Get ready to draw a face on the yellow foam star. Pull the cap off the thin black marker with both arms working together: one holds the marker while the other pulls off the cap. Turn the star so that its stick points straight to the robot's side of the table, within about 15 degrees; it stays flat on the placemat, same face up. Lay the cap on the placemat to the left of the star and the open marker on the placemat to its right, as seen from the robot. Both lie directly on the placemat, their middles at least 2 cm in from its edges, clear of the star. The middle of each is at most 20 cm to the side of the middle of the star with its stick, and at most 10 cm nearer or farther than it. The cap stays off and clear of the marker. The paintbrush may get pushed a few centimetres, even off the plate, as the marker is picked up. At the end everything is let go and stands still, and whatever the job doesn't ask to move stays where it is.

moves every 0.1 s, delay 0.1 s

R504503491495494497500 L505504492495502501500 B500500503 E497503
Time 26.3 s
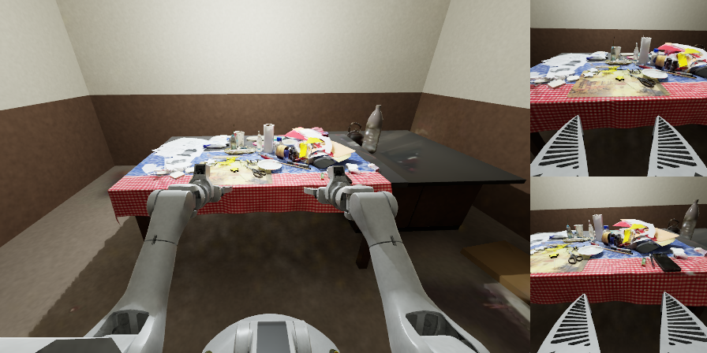C527 R559615442496543590600501504119e554594285 L451612440504544590600498497119e439593285 E500527

R508505482491488495500 L509507484490504502500
R514502479490487493500 L511506481489505503500
R515503479489487492500 L511505481489506503500
R516503479489486492495 L511506481488506503495
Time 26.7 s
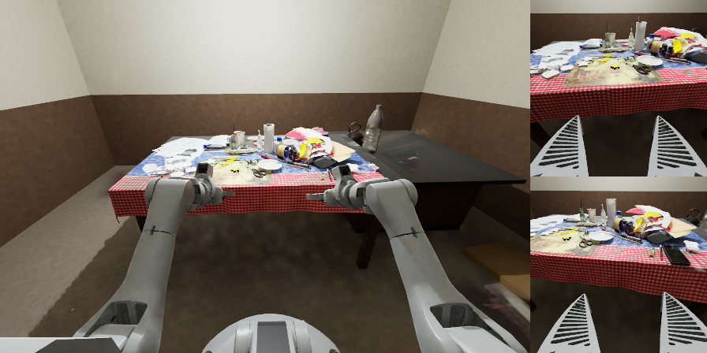C527 R561618434484554582598497521119e566593288 L455616434508556583600499491119e437591289 E500527

R518501480490486492495 L510505482488505503495
R519502480490487492473 L509506482491505502478
R516500489494493495476 L505502489493503501480
R517500490494493495492 L496504488490501504493e446456521
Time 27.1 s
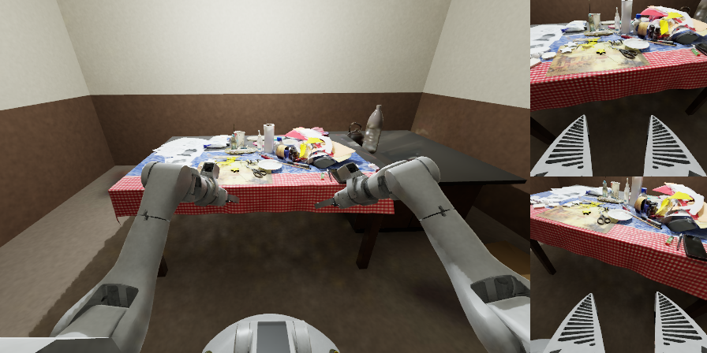C527 R566619426475568569591492540087e586586293 L463619426514566573598499482092e429584294 E500527

R510505481490488494479 L497504484487502505482e450446528
R520502480489488493478 L497506478485504506482e456441530
R522499482490488493481 L496506475483504506485e464439530
R521498483491487493493 L494506475483504506494e474440530
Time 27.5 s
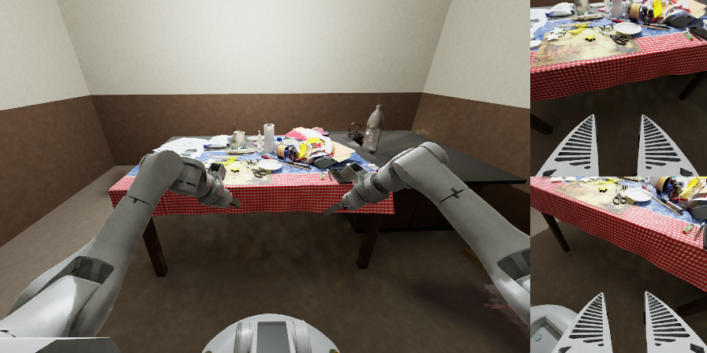C527 R567624417469579554582493557062e597578297 L468622421516575564597499477071e418573300 E500527

R520497484491487493500 L493504478484504506500e483443528
R520496484491488493500 L493500484487503506500e492449525
R520495487492489493500 L495495492491502504500
R518494491494490494500 L500496494493502502500
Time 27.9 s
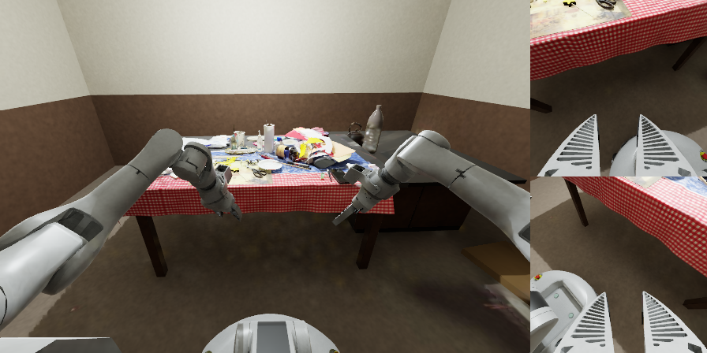C527 R572627407468589532567497574056e607565301 L470625410515589543595499470066e413554310 E500527

R514493495496492495500e511474509 L503499492494503502500
R510494499498496497500e510480505 L500497497497502502500
R510491502499498498500 L499498498498501501500
R508497497498497498500 L501501495497501501500e499481506
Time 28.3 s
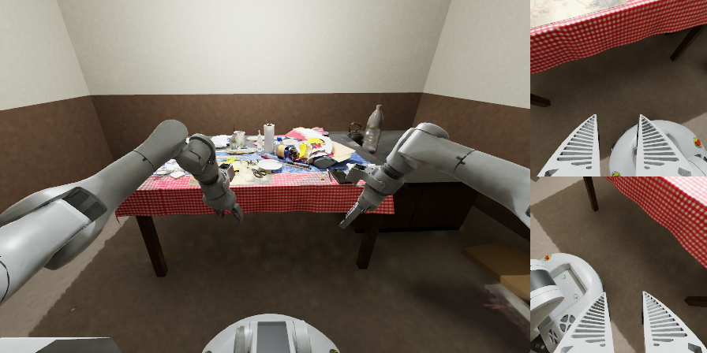C527 R575626404470592524560499580056e610558304 L471626408515592537594498467066e414546314 E500527

R507498496498496498500 L502501494496502501500e500478507
R508498497498496498500e505484504 L499494502
R508499497498497498500e506483504 L501496500498500500500
R508492501499498498500 L502501497497501501500e503483506
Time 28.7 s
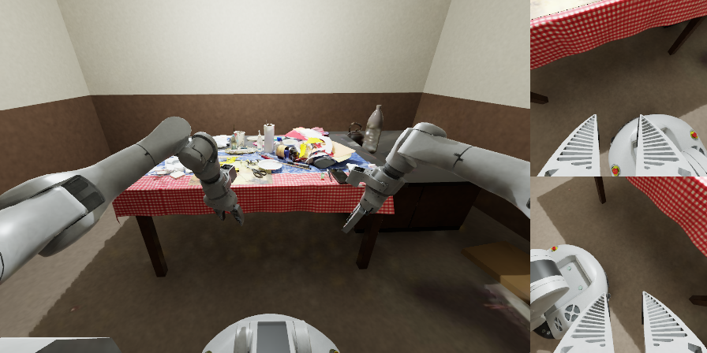C527 R576628401471594518555501583056e610555305 L472626406515593533594498465066e415541316 E500527

R506495499498497498500 L503500496497502501500e503480506
R504497500 L500493503
R500498502e502492502 L499495503
Re503493501
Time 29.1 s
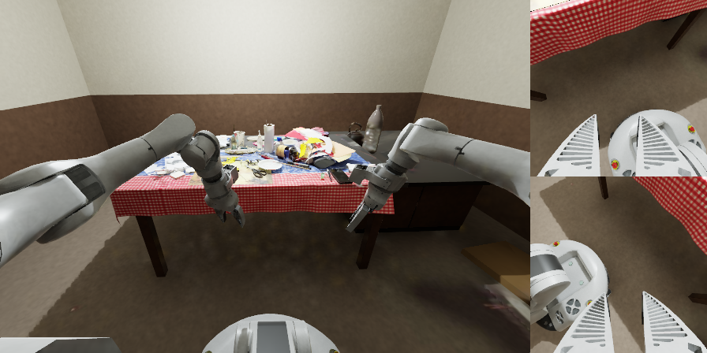C527 R578627400472595515553502585056e611551306 L473627404514594529593497463066e416536318 E500527

R501495504
R502497502
hold
hold
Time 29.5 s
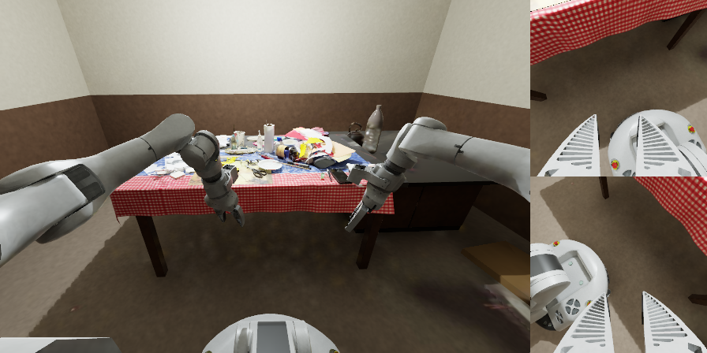C527 R578626401472595515553502585056e611550307 L473627404514594530593497464066e416536318 E500527

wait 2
B505499501
B510499502
B515498503
B519498503
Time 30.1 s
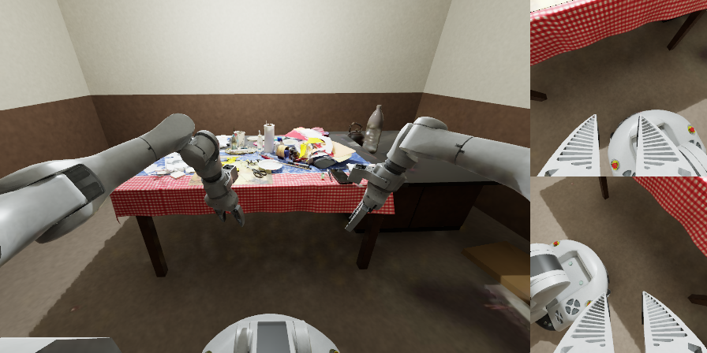C527 R578626401472595515553502585056e611550307 L473627404514594530593497464066e416536318 E500527

B521497503
B521497503
B521497503
B521497504
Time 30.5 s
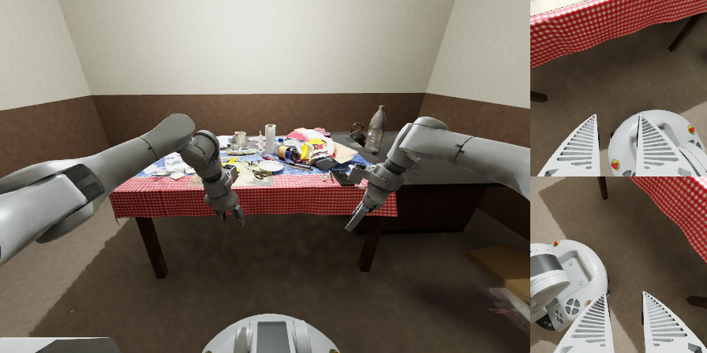C527 R578626401472595515553502585056e611550307 L473627404514594530593497464066e416536318 E500527

B521496504
B521496504
B521496503
B521496503
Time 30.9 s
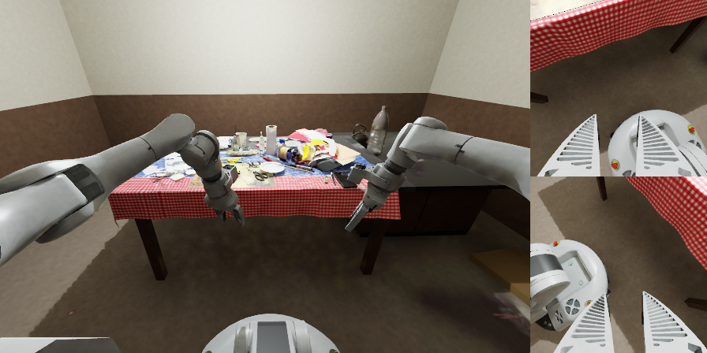C527 R578626401472595515553502585056e611550306 L473627404514594530593497464066e416536318 E500527

B521496503
B521497504
B521497504
B521497504
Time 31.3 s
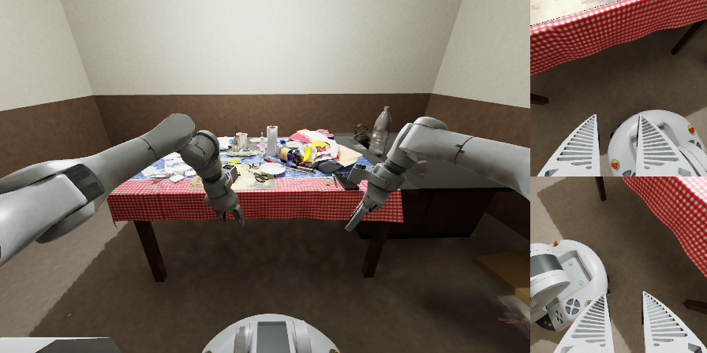C527 R578626401472595515553502585056e611550306 L473627404514594530593497464066e416536318 E500527

B521496503
B521496503
B522496503
B522496504
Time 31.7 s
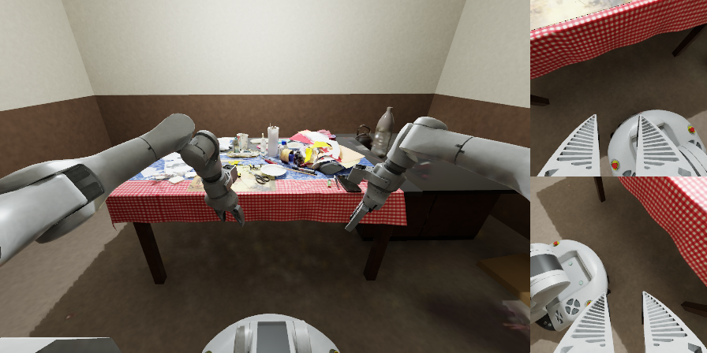C527 R578626401472595515553502585056e611550307 L473627404514594530593497464066e416536318 E500527

B522496504
B521496504
B521496503
B521497503
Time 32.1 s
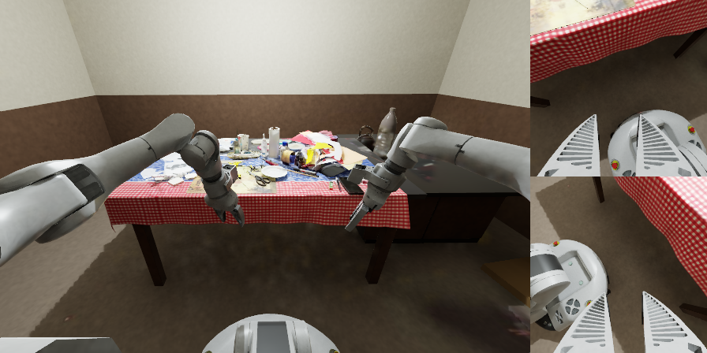C527 R578626401472595515553502585056e611550307 L473627404514594530593497464066e416536318 E500527

B521497504
B521497504
B521496504
B521496503
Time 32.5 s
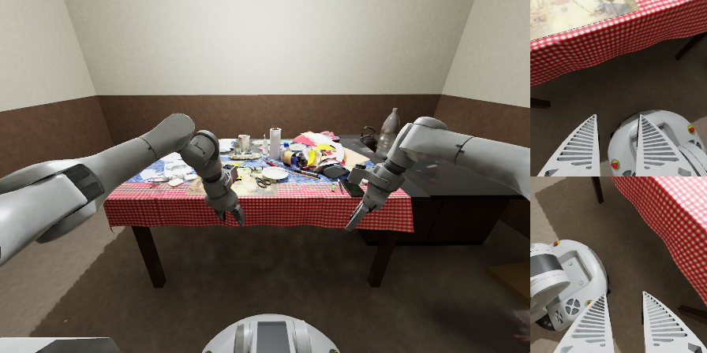C527 R578626401472595515553502585056e611550306 L473627404514594530593497464066e416536318 E500527

B521496503
B521496503
B521496504
B521496504
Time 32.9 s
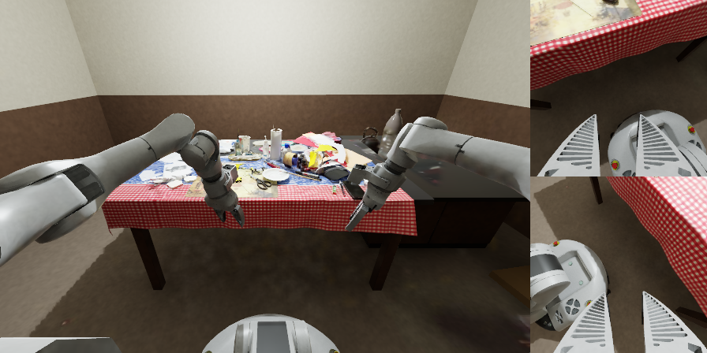C527 R578626401472595515553502585056e611550307 L473627404514594530593497464066e416536318 E500527

B521497504
B521497503
B521497503
B521496503
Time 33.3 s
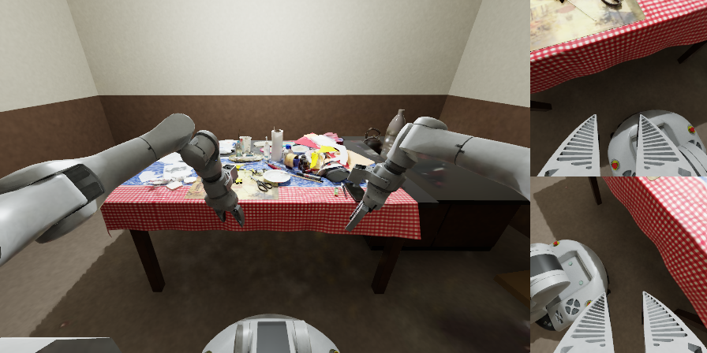C527 R578626401472595515553502585056e611550307 L473627404514594530593497464066e416536318 E500527

B521496503
B521496504
B521496504
B521496504
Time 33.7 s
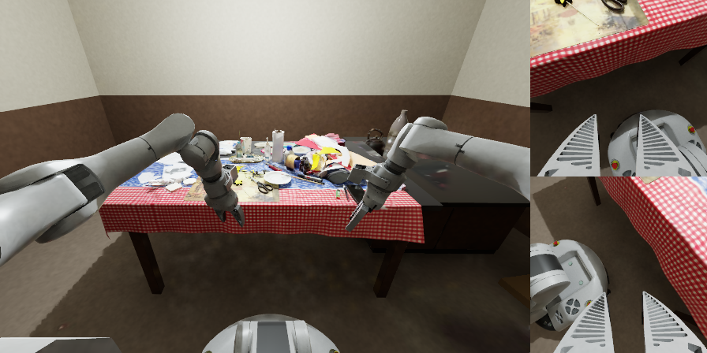C527 R578626401472595515553502585056e611550306 L473627404514594530593497464066e416536318 E500527

B521496503
B521496503
B522497503
B522497504
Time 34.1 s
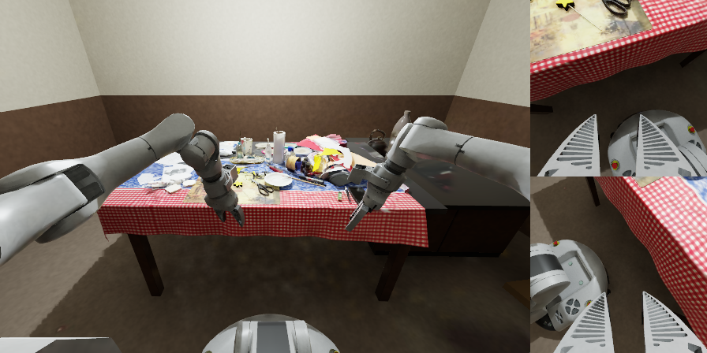C527 R578626401472595515553502585056e611550307 L473627404514594530593497464066e416536318 E500527

B522497504
B521496504
B521496503
B521496503
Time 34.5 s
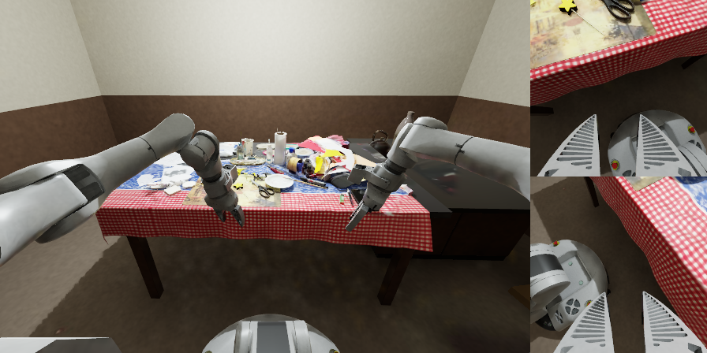C527 R578626401472595515553502585056e611550306 L473627404514594530593497464066e416536318 E500527

B521496503
B521496503
B521497504
B521497504
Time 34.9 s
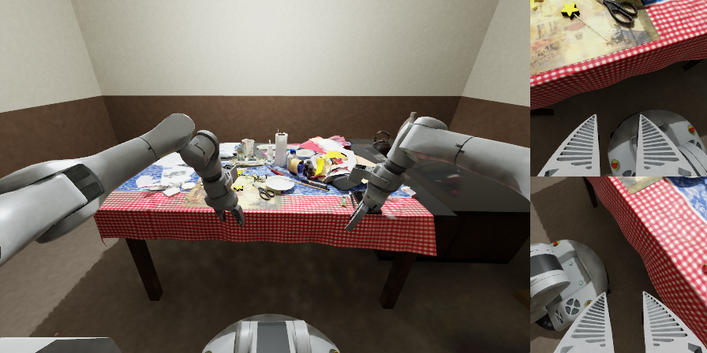C527 R578626401472595515553502585056e611550307 L473627404514594530593497464066e416536318 E500527

B521497504
B521496503
B521496503
B521496503
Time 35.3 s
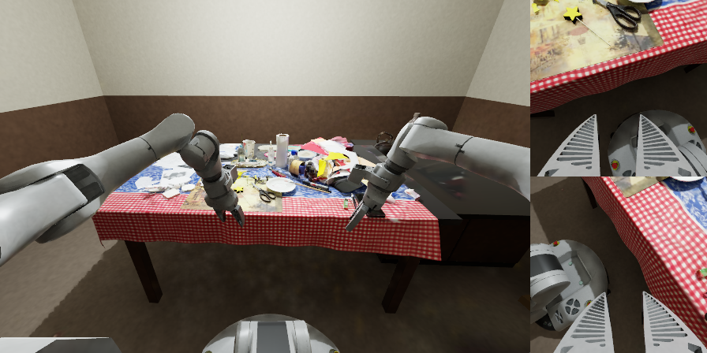C527 R578626401472595515553502585056e611550307 L473627404514594530593497464066e416536318 E500527

B521496504
B521497504
B521497504
B521497503
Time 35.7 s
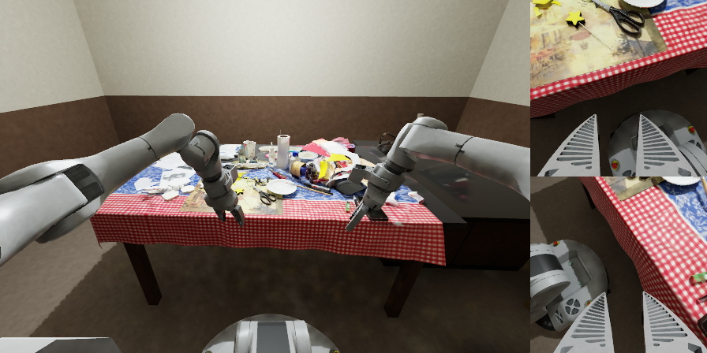C527 R578626401472595515553502585056e611550306 L473627404514594530593497464066e416536318 E500527

B521497503
B521497504
B521496504
B521496504
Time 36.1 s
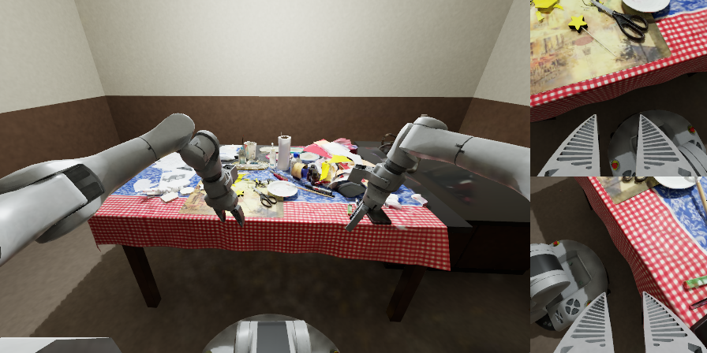C527 R578626401472595515553502585056e611550306 L473627404514594530593497464066e416536318 E500527

B521496503
B521496503
B521497503
B521497504
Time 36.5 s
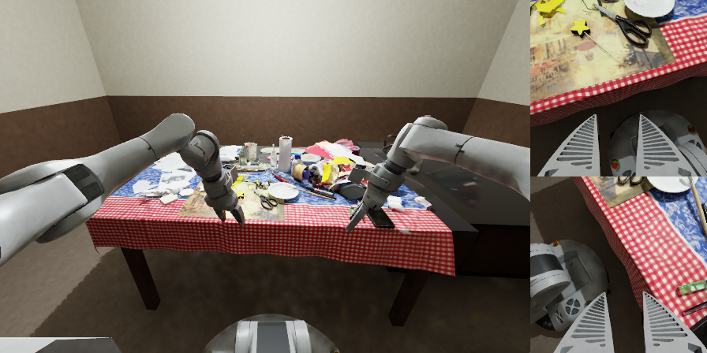C527 R578626401472595515553502585056e611550307 L473627404514594530593497464066e416536318 E500527

B521497504
B521497504
B521497503
B521497503
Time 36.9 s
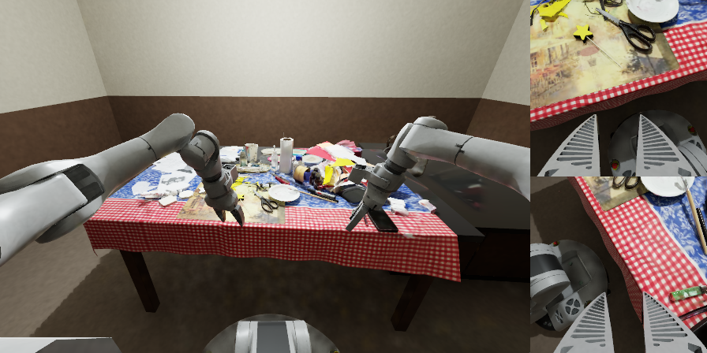C527 R578626401472595515553502585056e611550306 L473627404514594530593497464066e416536318 E500527

B521497503
B521497504
B521497504
B521497504
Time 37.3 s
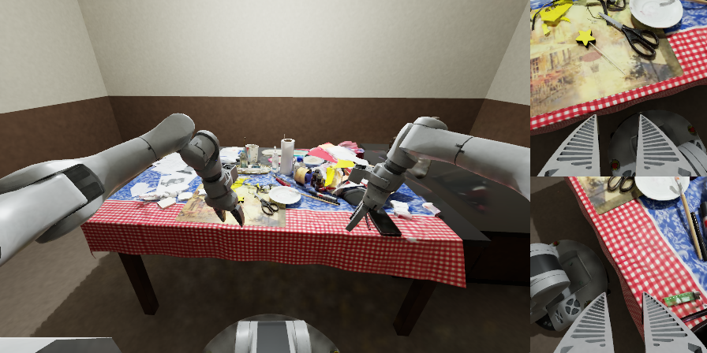C527 R578626401472595515553502585056e611550306 L473627404514594530593497464066e416536318 E500527

B521497503
B521497503
B522497503
B522497504
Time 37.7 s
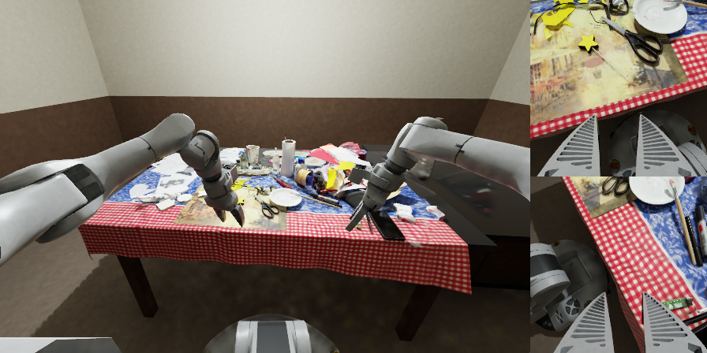C527 R578626401472595515553502585056e611550307 L473627404514594530593497464066e416536318 E500527

B522498504
B521498504
B521498503
B521498503
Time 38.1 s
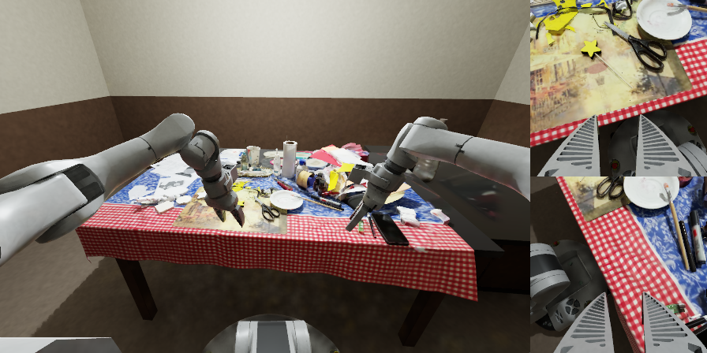C527 R578626401472595515553502585056e611550307 L473627404514594530593497464066e416536318 E500527

B521498503
B521498504
B521499504
B521499504
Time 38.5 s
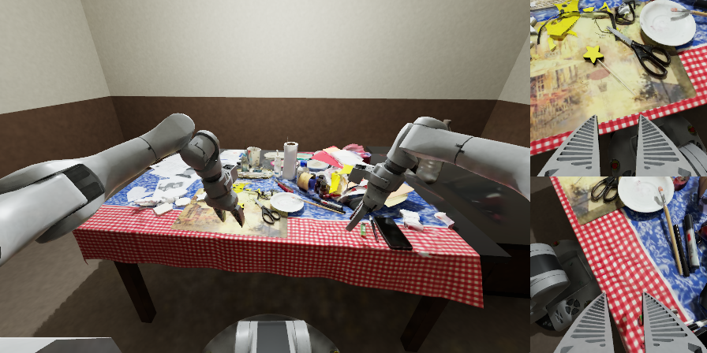C527 R578626401472595515553502585056e611550306 L473627404514594530593497464066e416536318 E500527

B521499503
B522499503
B522499503
B522499504
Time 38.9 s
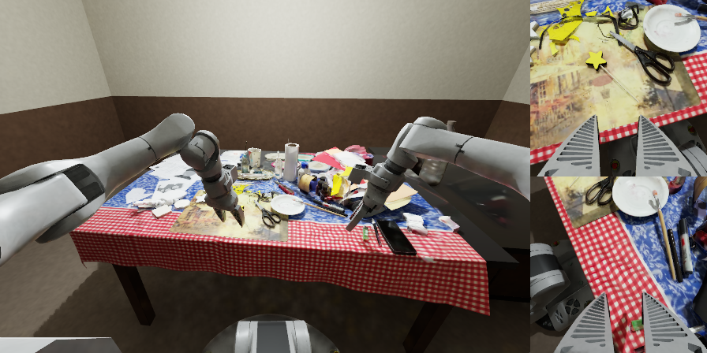C527 R578626401472595515553502585056e611550307 L473627404514594530593497464066e416536318 E500527

B522499504
B521499504
B521499504
B521499503
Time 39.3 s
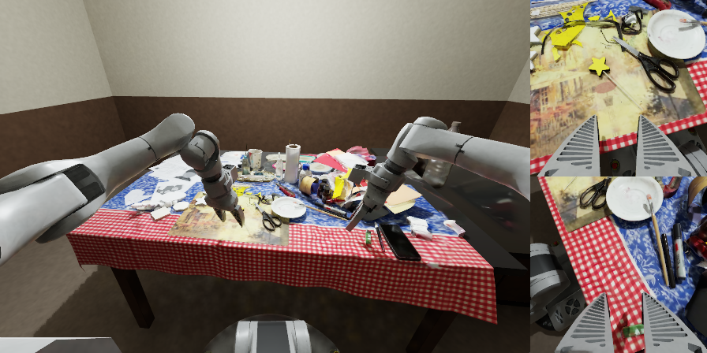C527 R578626401472595515553502585056e611550306 L473627404514594530593497464066e416536318 E500527

B521499503
B521499503
B522500504
B522500504
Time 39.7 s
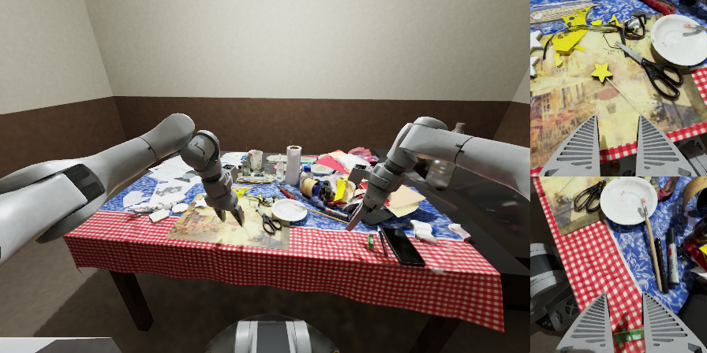C527 R578626401472595515553502585056e611550307 L473627404514594530593497464066e416536318 E500527

B522500504
B522499503
B521499503
B521499503
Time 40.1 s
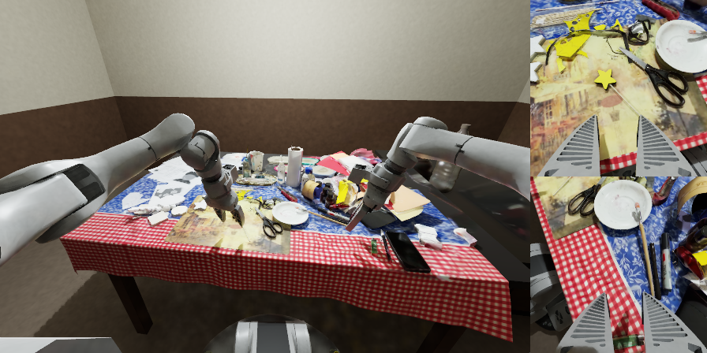C527 R578626401472595515553502585056e611550307 L473627404514594530593497464066e416536318 E500527

B521499504
B521499504
B522499504
B522499503
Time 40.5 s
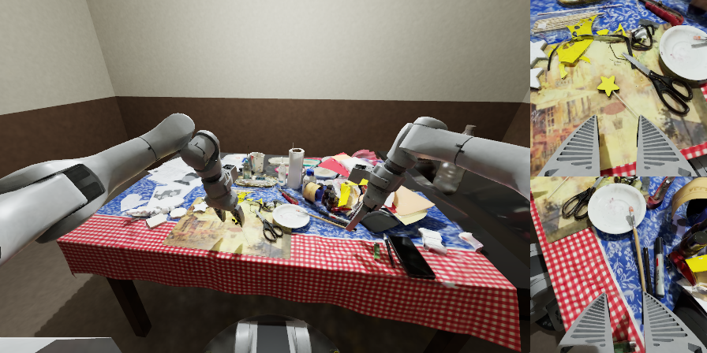C527 R578626401472595515553502585056e611550306 L473627404514594530593497464066e416536318 E500527

B522500503
B522500503
B521500504
B521499504
